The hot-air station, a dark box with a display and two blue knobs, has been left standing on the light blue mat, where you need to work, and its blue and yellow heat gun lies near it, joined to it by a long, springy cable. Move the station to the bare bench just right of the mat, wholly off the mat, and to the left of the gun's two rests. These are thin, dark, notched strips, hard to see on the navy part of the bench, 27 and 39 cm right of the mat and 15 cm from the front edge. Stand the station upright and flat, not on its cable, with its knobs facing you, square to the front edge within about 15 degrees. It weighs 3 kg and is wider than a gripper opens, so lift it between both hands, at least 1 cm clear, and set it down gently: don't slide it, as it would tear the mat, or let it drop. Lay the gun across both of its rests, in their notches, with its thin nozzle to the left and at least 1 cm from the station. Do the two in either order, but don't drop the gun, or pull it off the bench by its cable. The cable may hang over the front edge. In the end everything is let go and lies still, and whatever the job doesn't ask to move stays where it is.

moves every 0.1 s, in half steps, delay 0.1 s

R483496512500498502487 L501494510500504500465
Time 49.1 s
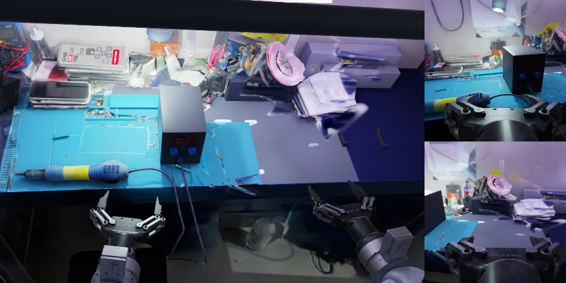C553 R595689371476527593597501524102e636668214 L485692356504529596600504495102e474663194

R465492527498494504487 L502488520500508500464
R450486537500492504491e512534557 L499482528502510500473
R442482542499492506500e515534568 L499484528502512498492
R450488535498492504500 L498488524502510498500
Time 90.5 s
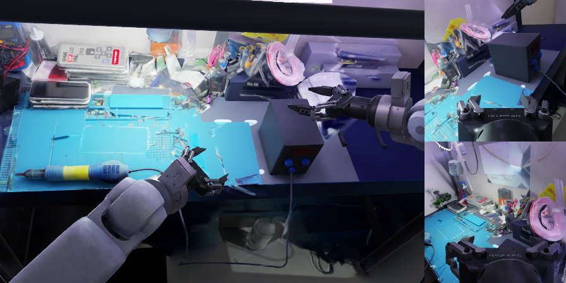C553 R572665411427545552563514576101e680633299 L528689377553550568568522431076e431656254

R444498436509494473500 L389498489491506527500e432392499
R444502438509494475500e498478520 L389502489491506527500
R442508436509494475500e493478527 L388506491489508529500
R444510436507494475500 L384506495489508529500
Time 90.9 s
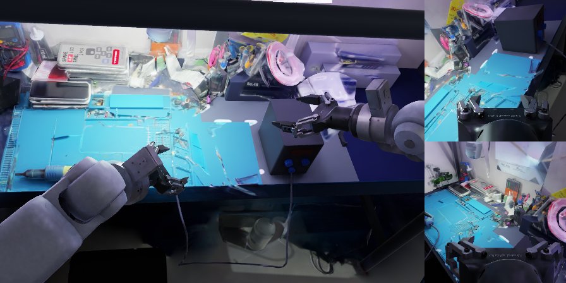C553 R562666400437555554563496577101e680630302 L506689374546564562559531425076e419637253

R442514438507492475500 L382504498489508529500
R442514440507490475500 L382508496489508527500
R445520444505492472500 L384506499487508527500
R447524447505492470500e451406588 L382510496485510529500
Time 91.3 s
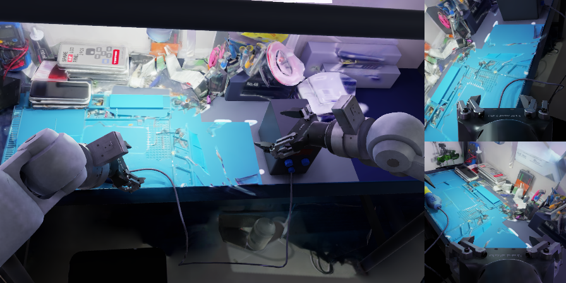C553 R552670388446564555559483579101e676620312 L483690373535577553546535419076e414624253

R447528449507488469500 L381506500485512531500
R450530453507488469500 L379508500483512532500
R454536459503490466500e403412587 L387508501481516532500
R457536468503488466500e389408582 L395508502477518532500
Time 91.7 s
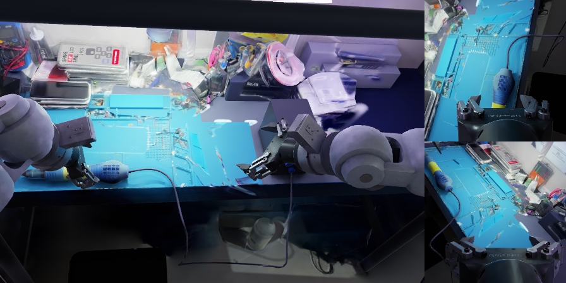C553 R543677378458573554550469581101e663605329 L459692371520589540529534410076e413620257

R469530487505490470500 L419506504479514528500
R482528496502492476500 L445504505482512524500
R488526503502494484500e437450526 L468506501484512519500
R491522507503496490500e448456517 L480504502489510513500
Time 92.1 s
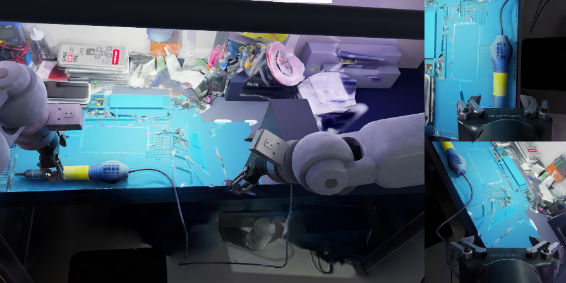C553 R537683374469579552538460583101e646592341 L445694371505597525512524404076e415623266

R497514506501498494500 L488504501493504505500e500488518
R500506502 Le497486506
L492498499
L494498499
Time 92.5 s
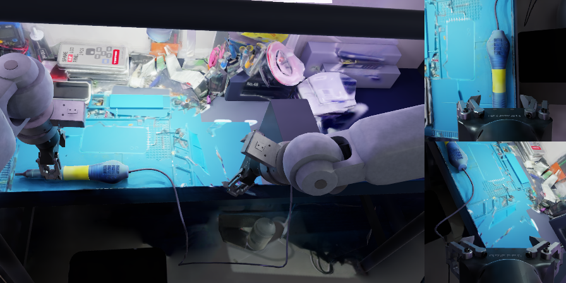C553 R536685375471580552536458584101e640587343 L444695372503598521508521402076e416622270

L496498500
L496498498
L496498498
hold
hold
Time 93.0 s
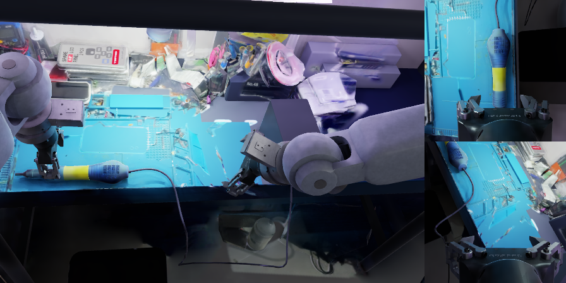C553 R536686375471580552535458584101e640587343 L443694372502598521508521402076e416622270

hold
L499520506500502502500
L497538512500506502500
L499556512498506500500
L497554510498504500500
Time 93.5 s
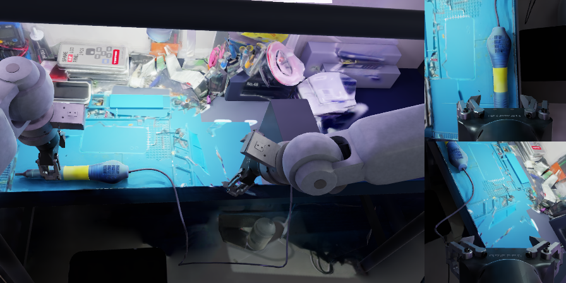C553 R536686375471580552535458584101e640587343 L443699373502598521506521402076e416623271

L499548508e503500510
L499532506500502502500e501494508
L500524504
L501520508
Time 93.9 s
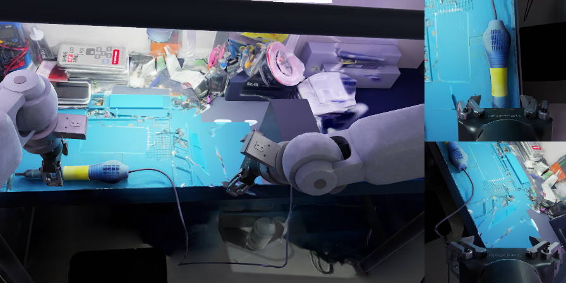C553 R536686375471580552535458584101e640587343 L442707375502598520504520402076e417624273

L502522504
L500522502
L502520504
L502514502
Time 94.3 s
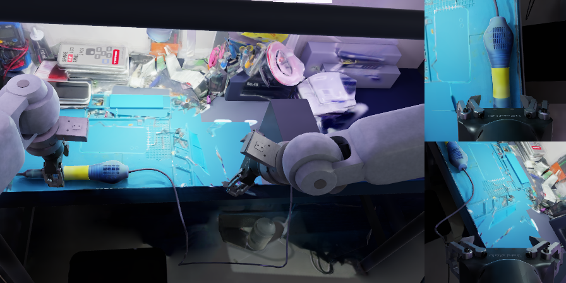C553 R536686375471580552535458584101e640587343 L442710376502598520504520402076e418625274

L502512502e498490504
L500514502e499490506
L498512502
L498506502
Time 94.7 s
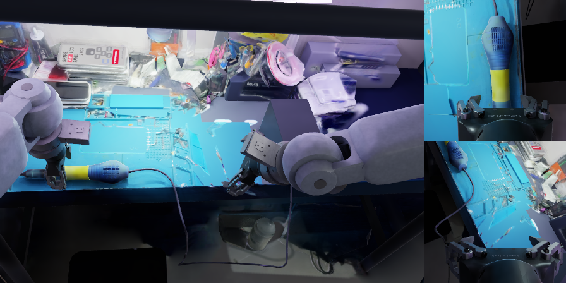C553 R536686375471580552535458584101e640587343 L443713376502598520504520402076e418624275

L500504502
hold
hold
L504502500
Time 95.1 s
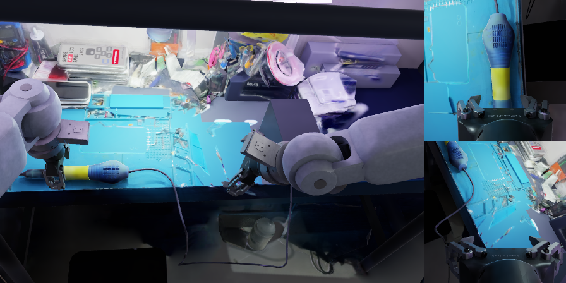C553 R536686375471580552535458584101e640587343 L442713376502598520504520402076e418624275

L504502500
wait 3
L500500500500502500460
L500500500500502500460
L500500500500500500460
L500500500500500500460
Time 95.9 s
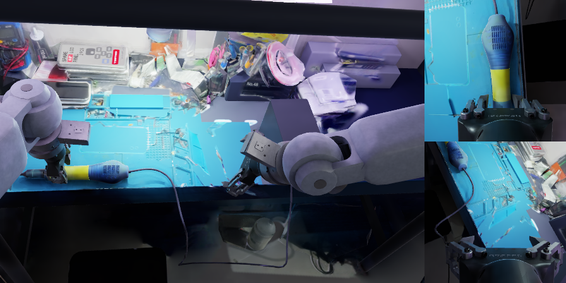C553 R536686375471580552535458584101e640587343 L443714376502598520503520402041e418625275

L500500500500500500466
L500500500500500500467
L500500500500500500467
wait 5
L504486502
L508474503
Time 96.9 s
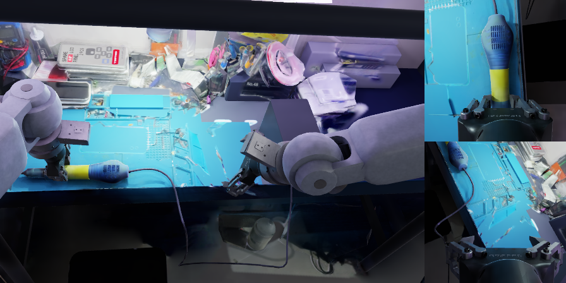C553 R536686375471580552535458584101e640587343 L443714376502598520503520402035e418625276

L533460511500504500490
L552452519498510502490
L570460523496514502490
L570472521494514501490
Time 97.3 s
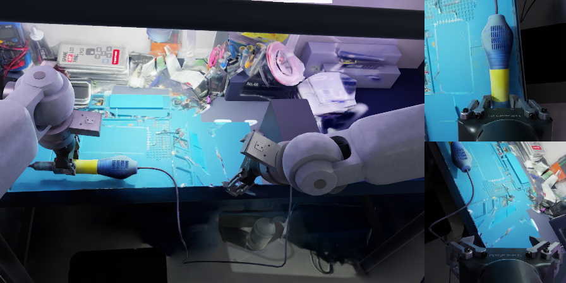C553 R536686375471580552535458584101e640587343 L450707378502598518499518402035e419624280

L570478519494514501490e521486554
L545482516498508500490e512476539
L543486514498508502490
L555488515496510502490
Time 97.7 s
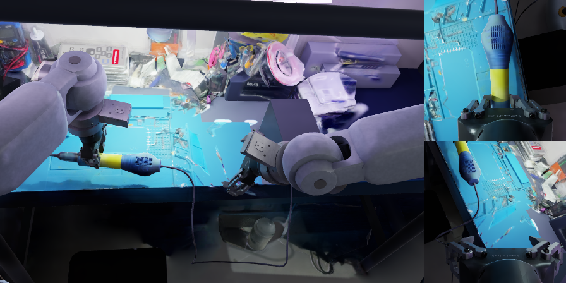C553 R536686375471580552535458584101e640587343 L462704381502599514490514401035e423622290

L576486520494512499490
L545490514496506502490e518476540
L543492514498506502490e516470538
L553492515498508502490
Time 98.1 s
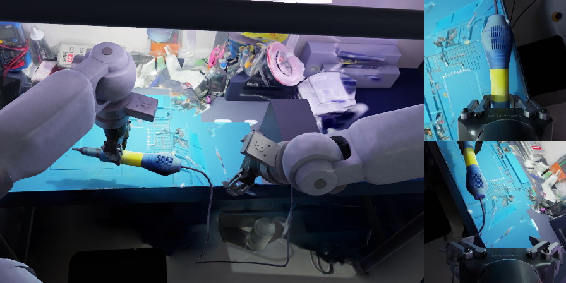C553 R536686375471580552535458584101e640587343 L474703383502599510483510402035e428621298

L575490517496512500490
L547492513496508500490
L543494512498506500490e525468537
L555496511496508502490e532462545
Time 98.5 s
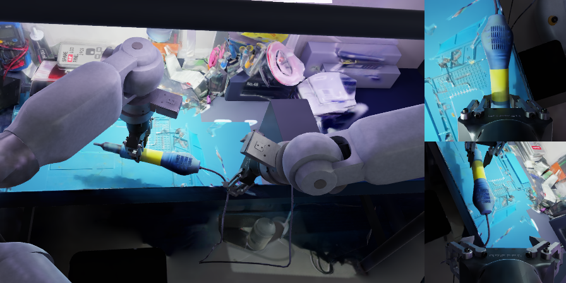C553 R536686375471580552535458584101e640587343 L486702385503600507477507403035e434619307

L571492515496510502490
L547494511498506500490
L543496508496506500490
L557496510496508502490e542466542
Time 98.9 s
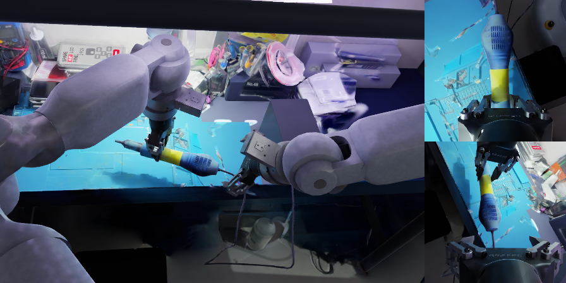C553 R536686375471580552535458584101e640587343 L498702387503600504471505404035e441615314

L573494509496512500490e550458547
L541494510498508502490
L533496507498504502490
L538496504496506500490
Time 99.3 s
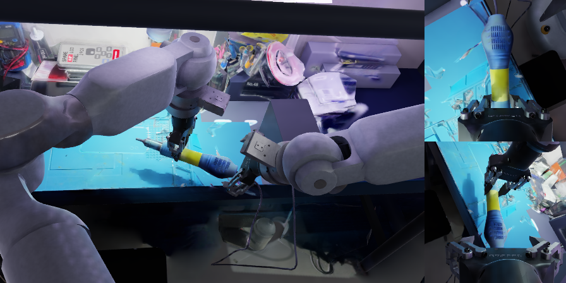C553 R536686375471580552535458584101e640587343 L509702388502600501465502406035e449610322

L540494502496506500490e532468523
L528494505498504500490e526460521
L515494510
L514496505
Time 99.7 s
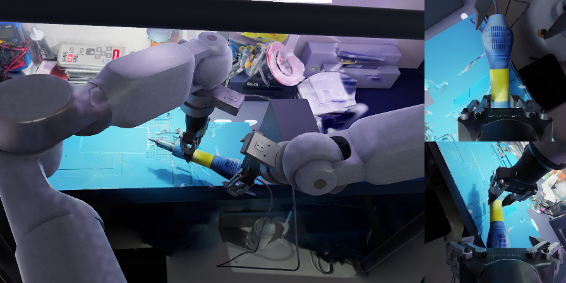C553 R536686375471580552535458584101e640587343 L517702388502600498461499408035e454606326

L516496502
L516496502500502498490e515470510
L516496502e515464510
L510494505
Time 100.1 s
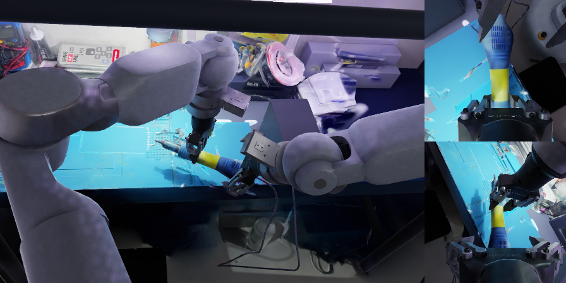C553 R536686375471580552535458584101e640587343 L520702387503600498460499408035e457604327

L514494503
L510494501
L504494502e508480505
L502494504e508480503
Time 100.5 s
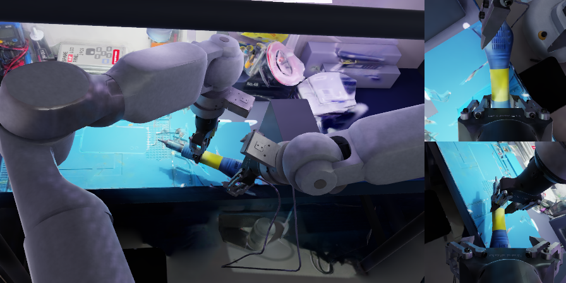C553 R536686375471580552535458584101e640587343 L522702387503600498460499408035e459602328

L499494506
L502496502
L502496502
L500496502
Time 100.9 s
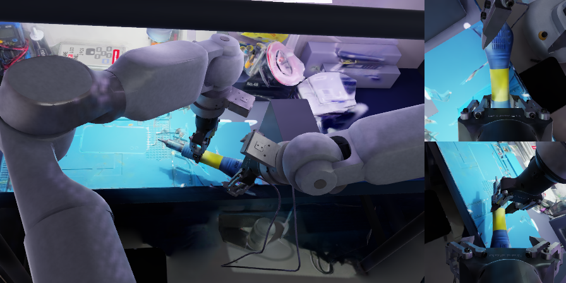C553 R536686375471580552535458584101e640587343 L522702387503600498460499408035e459600328

hold
hold
hold
hold
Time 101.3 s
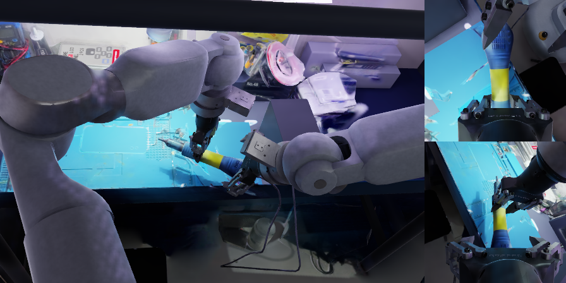C553 R536686375471580552535458584101e640587343 L522702388503600498460500408035e459600328

hold
hold
hold
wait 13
R495514512500500500478
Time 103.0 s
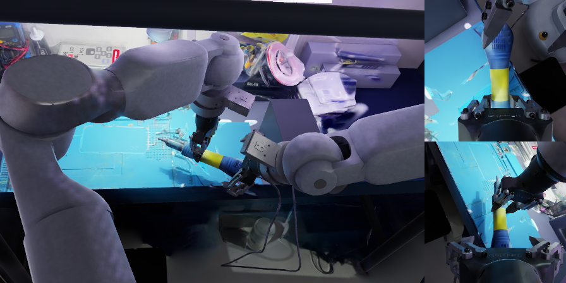C553 R536686375471580552535458584101e640587343 L522702388503600498460500408035e459600328

R490530521502500500478
R489542529500502500484e460490514
R488544525e452480513
R493532529
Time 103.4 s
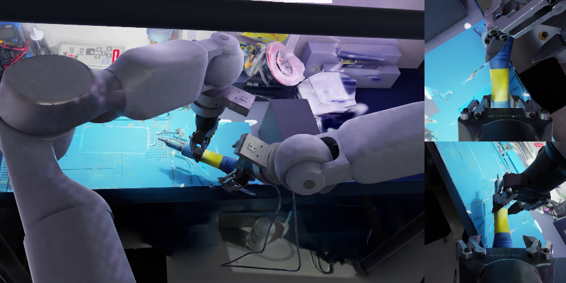C553 R533693380471580552536459584080e635587345 L522702388503600498460500408035e459600328

R496522520
R495518514e465478505
R493518511e459468504
R496514516
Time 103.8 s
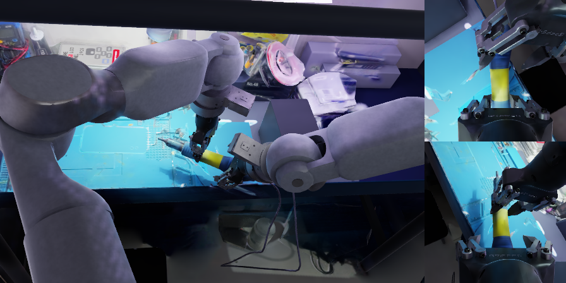C553 R532697383471580552536459584080e629585346 L522702388503600498460500408035e459600328

R499514514
R497512510
R495512508e478490502
R495514508e474488503
